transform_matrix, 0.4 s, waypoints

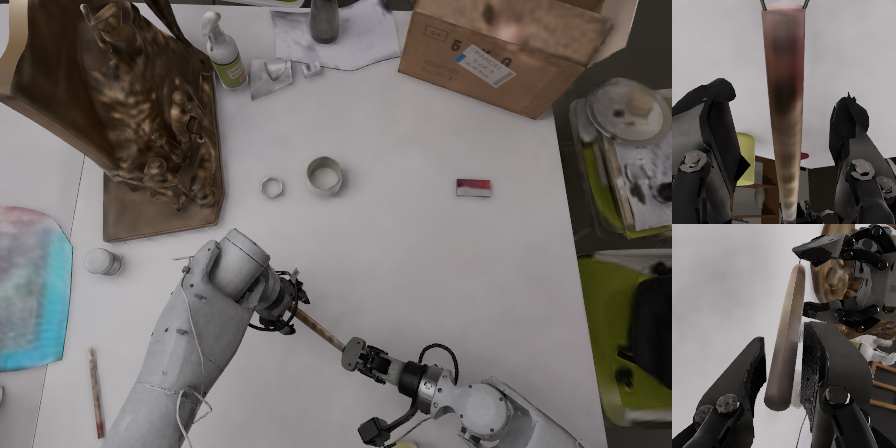R 413 75 154, 34 83 -44, 28 36 89, 19. L 493 179 106, -23 -30 -93, 78 -62 0, 49. Camera 461 99 940, 25 -1 -97, -3 -100 0
right matrix: -0.898 0.279 0.341 0.413 0.427 0.363 0.828 0.075 0.107 0.889 -0.445 0.154; gripper: 0.019
left matrix: 0.575 0.784 -0.234 0.493 0.726 -0.621 -0.295 0.179 -0.377 -0.001 -0.926 0.106; gripper: 0.049

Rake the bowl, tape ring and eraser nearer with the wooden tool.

right matrix: -0.898 0.278 0.340 0.412 0.426 0.362 0.829 0.075 0.107 0.890 -0.444 0.154; gripper: 0.000
left matrix: 0.582 0.783 -0.219 0.501 0.728 -0.622 -0.290 0.191 -0.363 0.009 -0.932 0.139; gripper: 0.050
